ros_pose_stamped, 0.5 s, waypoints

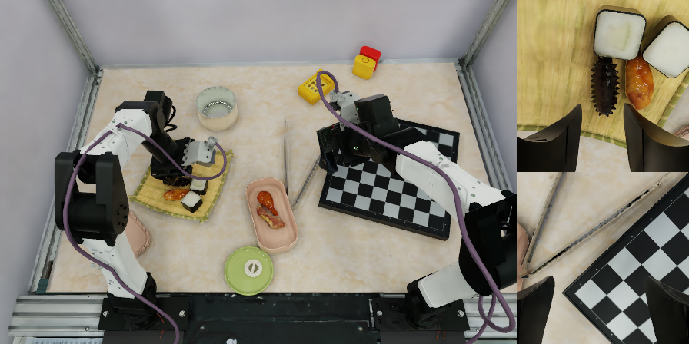R 344 -145 126, 54 39 -75, 47 -88 -11, 86. L 334 264 64, -2 -29 -96, -100 5 0, 40. Camera -160 15 960, 48 3 -88, 1 -100 -4
right_pose: {position: {x: 0.3437, y: -0.1446, z: 0.1257}, orientation: {x: -0.911, y: -0.209, z: -0.327, w: 0.137}}
right_gripper: {position: 0.0864}
left_pose: {position: {x: 0.3336, y: 0.2636, z: 0.0642}, orientation: {x: 0.681, y: -0.718, z: 0.099, w: 0.105}}
left_gripper: {position: 0.0403}

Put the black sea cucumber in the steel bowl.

right_pose: {position: {x: 0.3438, y: -0.1445, z: 0.1259}, orientation: {x: -0.911, y: -0.209, z: -0.328, w: 0.137}}
left_pose: {position: {x: 0.3318, y: 0.2572, z: 0.0167}, orientation: {x: 0.684, y: -0.713, z: 0.106, w: 0.110}}
left_gripper: {position: 0.0395}
